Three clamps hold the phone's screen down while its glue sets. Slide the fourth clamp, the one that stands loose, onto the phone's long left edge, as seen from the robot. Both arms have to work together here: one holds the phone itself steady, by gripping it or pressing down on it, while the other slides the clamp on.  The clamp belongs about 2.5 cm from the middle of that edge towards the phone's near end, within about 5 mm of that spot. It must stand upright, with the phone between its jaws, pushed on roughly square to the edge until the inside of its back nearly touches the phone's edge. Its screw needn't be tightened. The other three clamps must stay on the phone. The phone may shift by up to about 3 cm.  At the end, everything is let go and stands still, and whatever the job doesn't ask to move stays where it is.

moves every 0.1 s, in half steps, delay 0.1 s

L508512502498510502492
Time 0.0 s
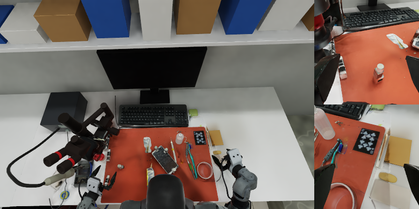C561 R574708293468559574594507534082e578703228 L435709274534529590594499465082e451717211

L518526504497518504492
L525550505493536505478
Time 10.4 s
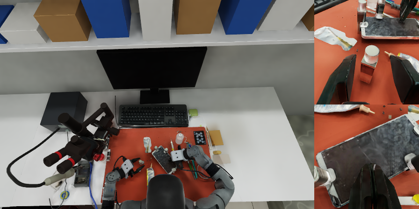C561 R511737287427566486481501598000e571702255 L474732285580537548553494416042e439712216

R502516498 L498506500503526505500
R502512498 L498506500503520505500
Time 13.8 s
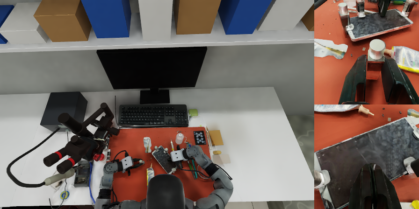C561 R510738288424564486479497598000e570703255 L474731285589539524526500403016e434710227

R513524495494504491500 L525476489e489484494
R516524493494504491500 L527476489
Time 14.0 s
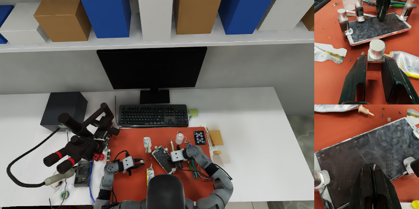C561 R510738288424564486479497598000e570703255 L476729284589539524527500404016e433709226

R514524493494504491500 L524480491
R514524493493504492500 L524486491498496500490
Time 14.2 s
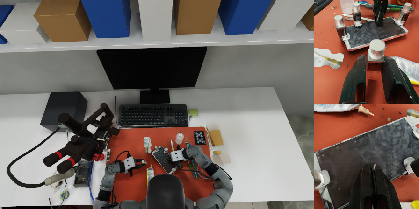C561 R510738288424564486479497598000e570703255 L478727283589539524526500404016e432707225

R513524495494504491500 L527490489498492500490
R514524493494504491500 L532490486500488500490
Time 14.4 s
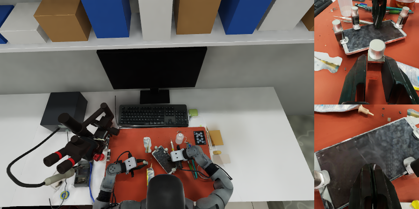C561 R510738288424564486479497598000e570703255 L480726283588539525528499404016e432707225

R514524493494504491500 L531490488500486500490
R514524493494504491500 L527490489500488500490
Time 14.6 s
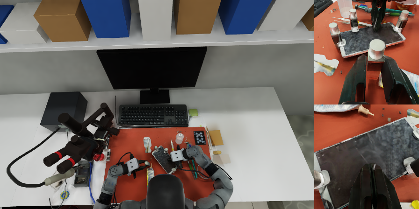C561 R510738288424564486479497598000e570703255 L483725282587539528531499405016e433707223

R514524493494504491500 L529494490500488500490
R514524493494504491500 L531500488500488500490
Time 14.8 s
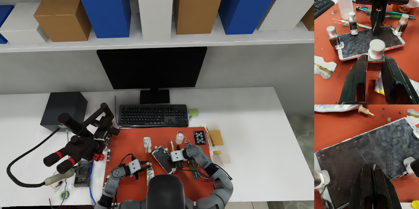C561 R510738288424564486479497598000e570703255 L484724281586540531534499406016e433707222

R514524493494504491500 L533504487500488500490
R513524495494504491500 L534506485500488500490
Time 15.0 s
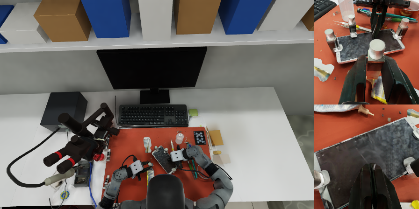C561 R510738288424564486479497598000e570703255 L487724280585539535539500408016e434708220

R513524495494504491500 L529506488500488502490
R514524493494504491500 L527510487500488502490
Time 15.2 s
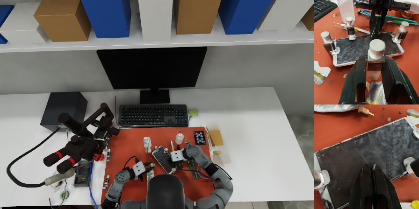C561 R510738288424564486479497598000e570703255 L490724280584539538541500409016e435708219

R514524493494504491500 L525514489498488502490
R514524493494504491500 L523516488498488500490
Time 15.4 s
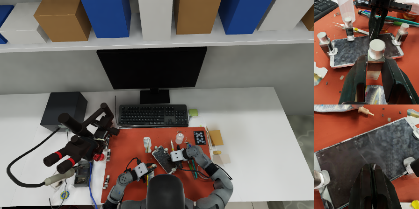C561 R510738288424564486479497598000e570703255 L492724279582539541545500411016e436709218

R513524495494504491500 L523514488500490500490
R514524493494504491500 L521514488500492500490e502498488
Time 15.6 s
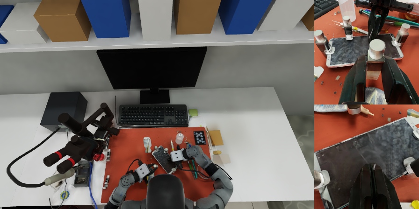C561 R510738288424564486479497598000e570703255 L494725278580539545549500413016e437710216

R514524493494504491500 L521510490500494500490e500496492
R514522493494504491500 L519510490500494500490
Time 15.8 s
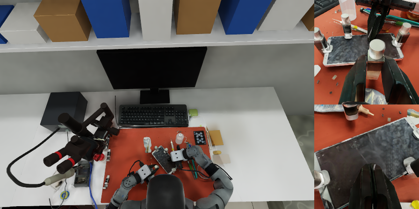C561 R510738288424564486479497598000e570703255 L495727278579540547552500414016e438710216

R514524493494504491500 L516504491
R513524495494504491500 L512506492500496498490
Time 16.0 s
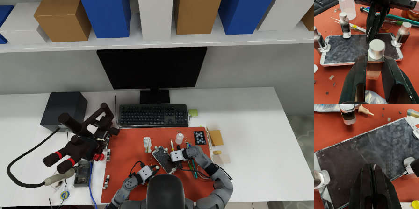C561 R510738288424564486479497598000e570703255 L496727277578540549553500415016e438710215

R513524495494504491500 L510508492500496498490
R514524493494504491500 L509510494500494498490
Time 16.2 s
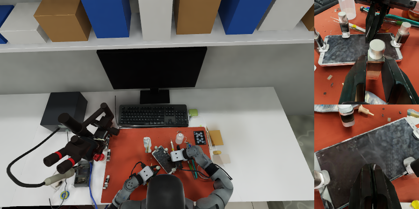C561 R510738288424564486479497598000e570703255 L497728277577539550554500416016e438710215

R514524493494504491500 L509512494e498496498
R514524493494504491500 L509512494500496500490e496496499
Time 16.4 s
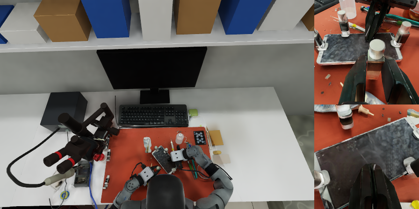C561 R510738288424564486479497598000e570703255 L497729277576539552556500417016e438710214

R513524495494504491500 L510512492498496500490
R514524493494504491500 L509510494
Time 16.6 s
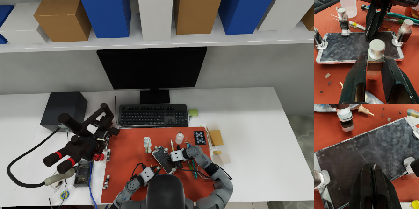C561 R510738288424564486479497598000e570703255 L497729277575540552557501418016e438709214

R514524493494504491500 L508512493498496500490
R514524493494504491500 L508510493
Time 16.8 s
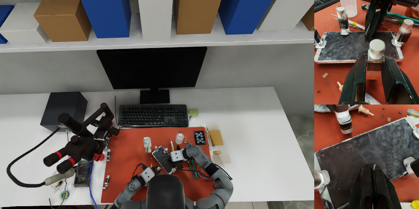C561 R510738288424564486479497598000e570703255 L498730277575539554558500419016e438710214

R513524495494504491500 L508510493500496500490
R514524493494504491500 L505510495
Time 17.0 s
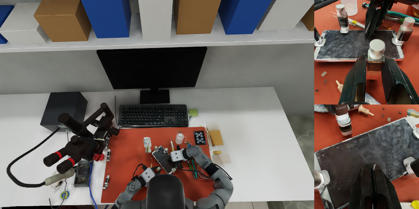C561 R510738288424564486479497598000e570703255 L498731277574540554559500419016e439710213

R514524493494504491500 L505512495500496498490
R514522493494504491500 L505512495500496498490
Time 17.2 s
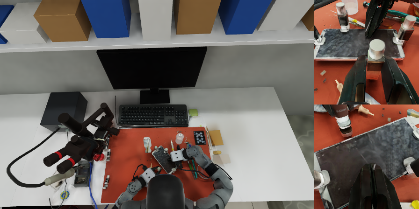C561 R510738288424564486479497598000e570703255 L498732277573540555560500420016e439710213

R513524495494504491500 L505508495e498496500
R513524495494504491500 L505504495e493496503
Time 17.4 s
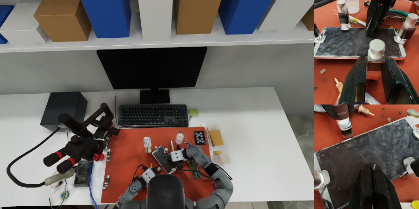C561 R510738288424564486479497598000e570703255 L498733277572539557561501421016e439710212

R514524493494504491500 L508502493
R514524493493504492500 L509500494
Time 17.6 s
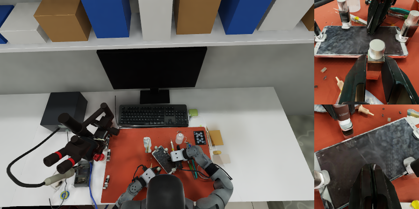C561 R510738288424564486479497598000e570703255 L498733277572540557562502421016e439709213

R514524493494504491500 L508500493
R514524493494504491500 L508500493
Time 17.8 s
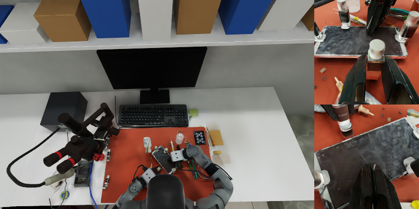C561 R510738288424564486479497598000e570703255 L498733277572539557562501421016e439709213

R514524493494504491500 L505500495
R514524493494504491500 L503500496
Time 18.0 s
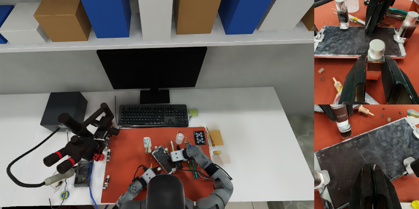C561 R510738288424564486479497598000e570703255 L498733276572539557561501421016e439709213

R514524493494504491500
R514524493494504491500
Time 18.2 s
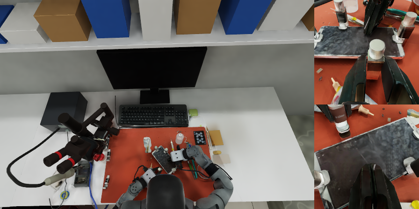C561 R510738288424564486479497598000e570703255 L499733276573539557561500421016e439709212

R513524495494504491500
R513524495494506491500
R514524493494504491500
R514524493494504491500
R514524493494504491500
R513524495494506491500 L505500503500496500490
R513524495494504491500 L509504508
R515524495494504491500 L509504508500496502490
